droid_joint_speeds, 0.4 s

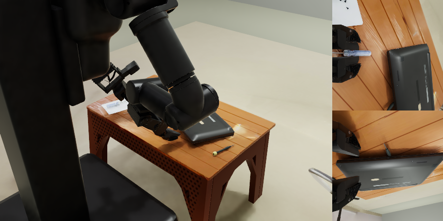R joints -7 -38 73 -122 -21 74 -61, 275 -153 56, 79 -12 -60, 55 -32 78, 46. L joints -3 49 -52 -114 46 31 25, 309 105 21, 52 -33 -79, -55 -84 -1, 14. Camera -545 -827 800, 62 58 -53, 68 -74 0

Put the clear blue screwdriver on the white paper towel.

[-0.12, 0.05, 0.12, 0.08, 0.04, 0.10, 0.05, 0.43, 0.00, -0.01, -0.01, 0.03, -0.02, -0.02, -0.01, 1.00]
